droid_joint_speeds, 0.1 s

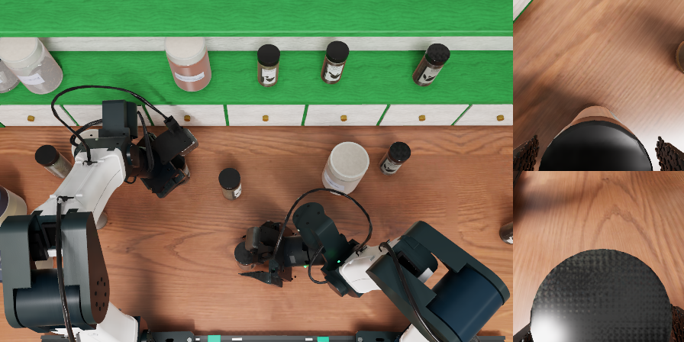R joints 43 103 22 45 -41 -21, 177 54 48, 2 89 -46, 100 -3 -2, 71. L joints 2 101 59 -32 24 51, 361 204 66, 28 -39 -88, -80 -60 1, 72. Camera 31 32 906, 36 0 -93, 0 -100 0

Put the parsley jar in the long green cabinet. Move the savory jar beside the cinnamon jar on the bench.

[0.00, 0.00, 0.00, 0.00, 0.00, 0.00, 0.69, 0.00, 0.01, 0.00, 0.00, 0.00, 0.00, 0.69]
